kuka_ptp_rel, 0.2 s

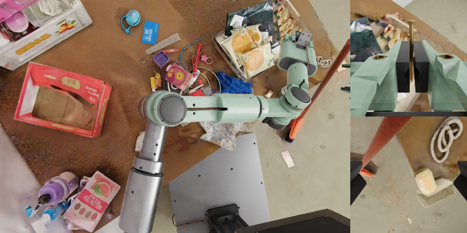R joints 117 -50 -86 -118 53 120 -52, 396 -453 79, 27 -1 -96, 96 -2 27, 75. L joints -5 97 7 -77 -42 54 -99, 546 -205 213, 59 -50 -63, -50 -84 20, 4. Camera 352 299 960, 1 -10 -100, -17 -98 9

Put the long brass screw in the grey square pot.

L: PTP_REL {A1 -0.59, A2 0.33, A3 1.55, A4 -1.18, A5 1.08, A6 -1.00, A7 0.23}
L: GRIP(0.0)
